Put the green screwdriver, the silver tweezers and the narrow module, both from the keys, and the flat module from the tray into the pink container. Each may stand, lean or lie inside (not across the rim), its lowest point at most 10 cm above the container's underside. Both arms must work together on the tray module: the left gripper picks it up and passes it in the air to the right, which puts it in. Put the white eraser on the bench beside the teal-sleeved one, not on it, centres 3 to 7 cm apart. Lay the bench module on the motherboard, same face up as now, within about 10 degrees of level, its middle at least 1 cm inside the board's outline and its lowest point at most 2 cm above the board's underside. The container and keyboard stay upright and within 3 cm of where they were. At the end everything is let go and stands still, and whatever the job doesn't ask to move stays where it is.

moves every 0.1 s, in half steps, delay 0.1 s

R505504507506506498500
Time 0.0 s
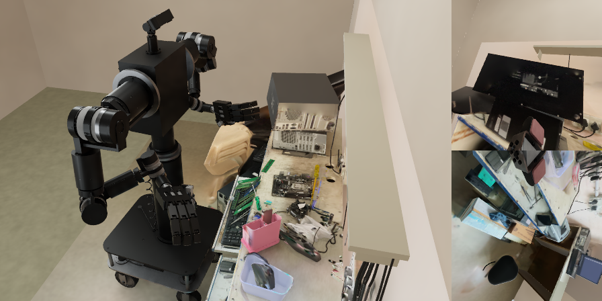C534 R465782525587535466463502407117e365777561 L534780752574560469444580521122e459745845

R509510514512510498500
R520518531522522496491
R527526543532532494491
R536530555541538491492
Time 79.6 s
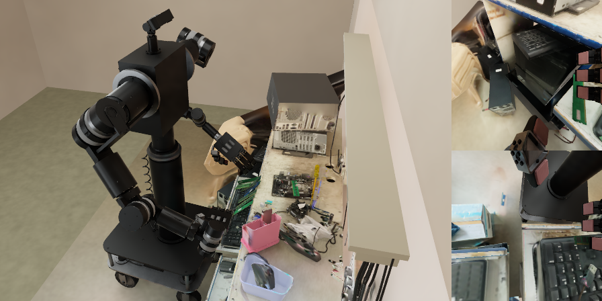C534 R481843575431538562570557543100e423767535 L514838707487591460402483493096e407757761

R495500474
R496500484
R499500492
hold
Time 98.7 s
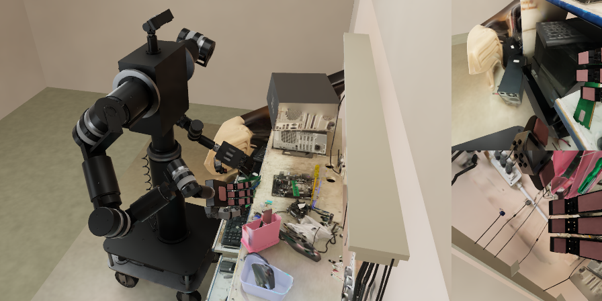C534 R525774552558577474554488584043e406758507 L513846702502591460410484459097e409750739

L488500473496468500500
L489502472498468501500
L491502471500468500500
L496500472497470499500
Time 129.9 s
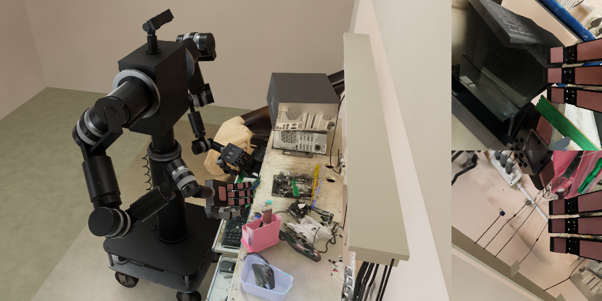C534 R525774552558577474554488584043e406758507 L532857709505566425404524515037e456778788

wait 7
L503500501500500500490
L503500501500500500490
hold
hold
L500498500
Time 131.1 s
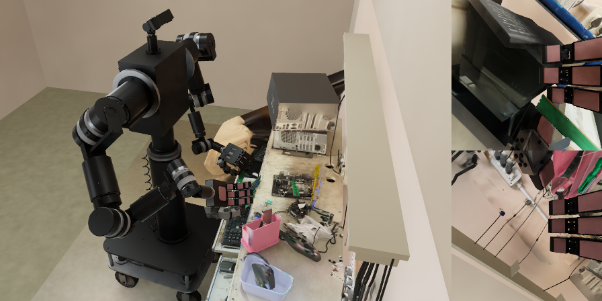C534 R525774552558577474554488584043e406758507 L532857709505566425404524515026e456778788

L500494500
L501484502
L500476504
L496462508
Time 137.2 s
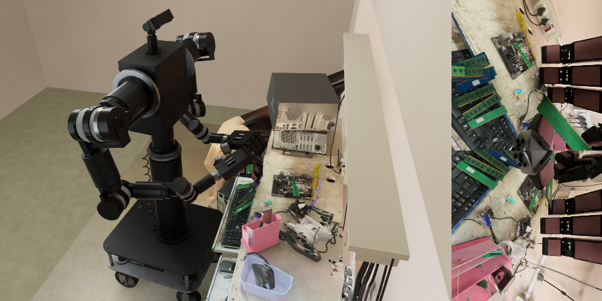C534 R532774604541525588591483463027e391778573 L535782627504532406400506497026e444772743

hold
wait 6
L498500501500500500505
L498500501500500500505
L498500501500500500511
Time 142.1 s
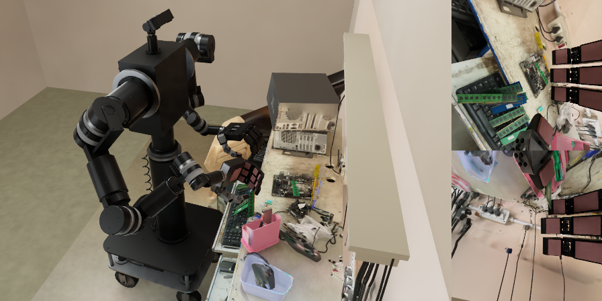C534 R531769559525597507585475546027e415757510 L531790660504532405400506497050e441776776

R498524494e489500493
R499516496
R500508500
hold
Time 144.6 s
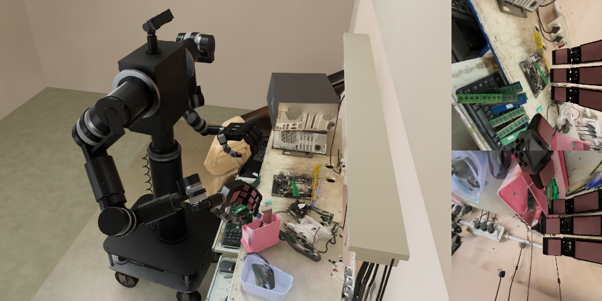C534 R530797559522597506586477546027e408763514 L531790660504532405400506497050e441776776

hold
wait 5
R500500500500500500519
R500500500500500500519
R500500500500500500505
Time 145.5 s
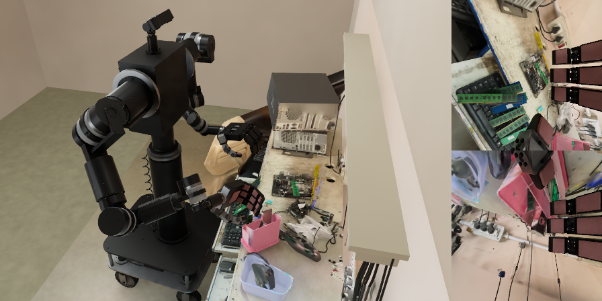C534 R530797559522597506586477546044e408763514 L531790660504532405400506497050e441776776

hold
hold
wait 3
R500496500
R500492500
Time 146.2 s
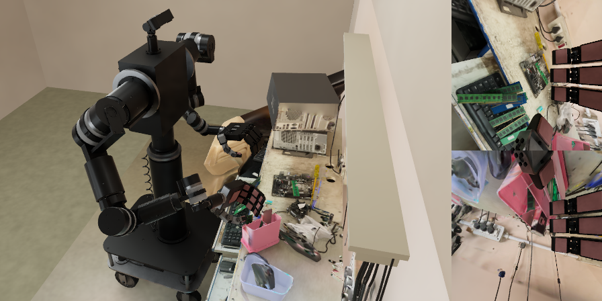C534 R530797559522597506586477546046e408763514 L531790660504532405400506497050e441776776

R501478502
R501466504
R501454502
R498446501
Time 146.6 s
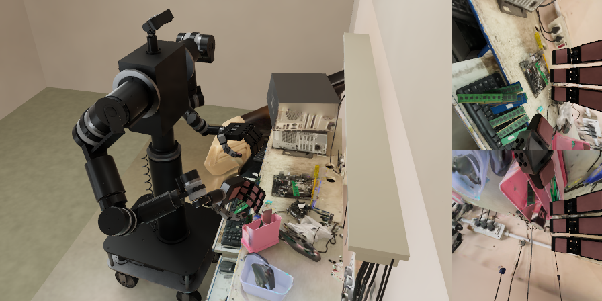C534 R530792560522597507586477546046e409761513 L531790660504532405400506497050e441776776

R491436493
R484426487
R475434456
R467446429
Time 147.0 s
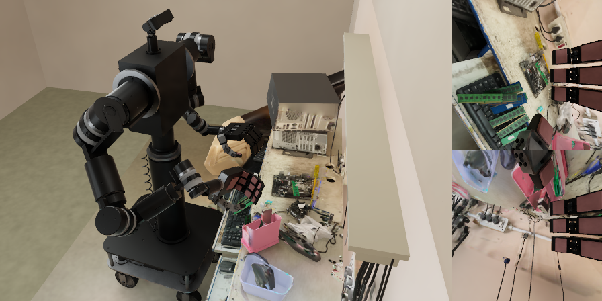C534 R527778557522597507586477547046e409758508 L531790660504532405400506497050e441776776

R461458414
R459464408
R470476430e462468456
R483484455e476476471
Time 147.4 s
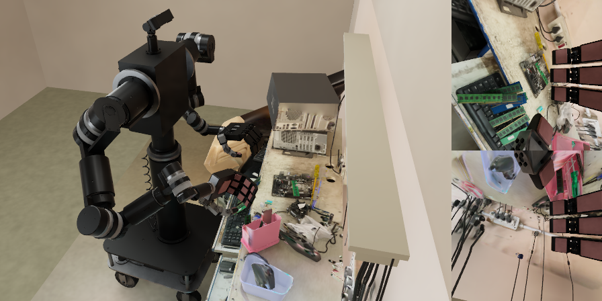C534 R519769541522597507585477547046e402752499 L531790660504532405400506497050e441776776

R492492478
R498498494
hold
hold
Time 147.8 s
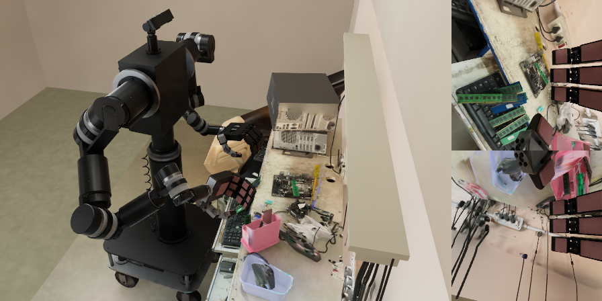C534 R517767536522597506586477546046e399749496 L531790660504532405400506497050e441776776

hold
hold
hold
hold
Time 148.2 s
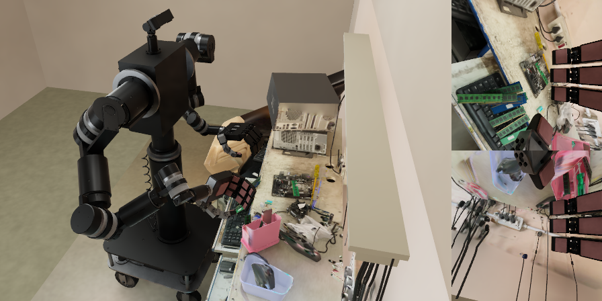C534 R517767536522597506586477546046e399749496 L531790660504532405400506497050e441776776

hold
hold
hold
hold
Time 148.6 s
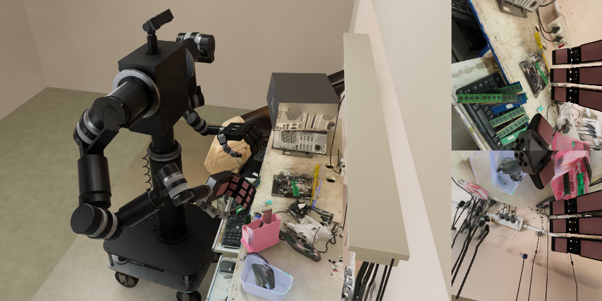C534 R517767536522597506586477546046e399749496 L531790660504532405400506497050e441776776

hold
hold
hold
hold
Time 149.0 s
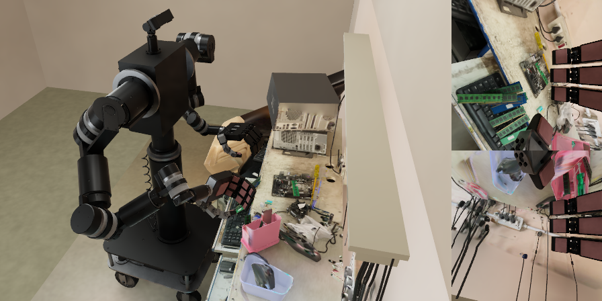C534 R517767536522597506586477546046e399749496 L531790660504532405400506497050e441776776

done
